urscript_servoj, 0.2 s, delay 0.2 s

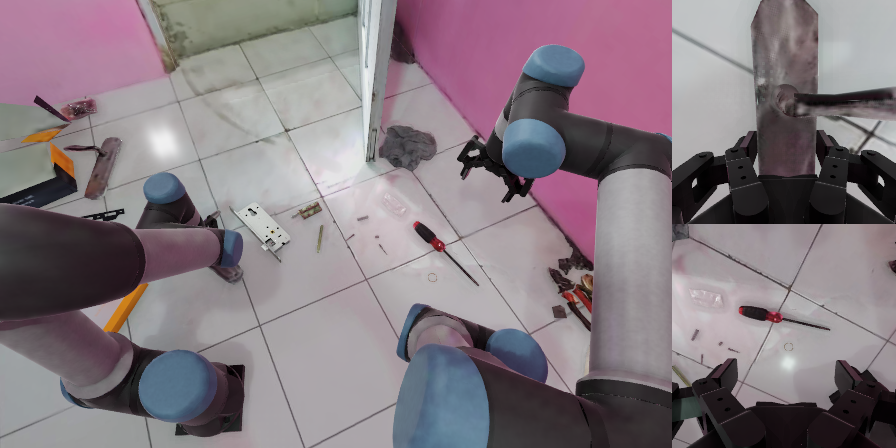R joints -205 -116 116 -90 -89 18, 332 -307 314, -1 2 -100, -68 -74 -1, 85. L joints -192 -83 142 -149 -90 -62, 375 363 22, 0 0 -100, 77 -64 0, 51. Camera -122 30 956, 51 -3 -86, -6 -100 0
servoj([-3.5789, -2.0268, 2.0331, -1.5637, -1.5528, 0.3069]) # right
rq_move(0) # right
servoj([-3.3495, -1.4477, 2.4749, -2.5990, -1.5708, -1.0808]) # left
rq_move(102) # left

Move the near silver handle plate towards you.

servoj([-3.3494, -1.4447, 2.4750, -2.5986, -1.5709, -1.0808]) # left
rq_move(15) # left
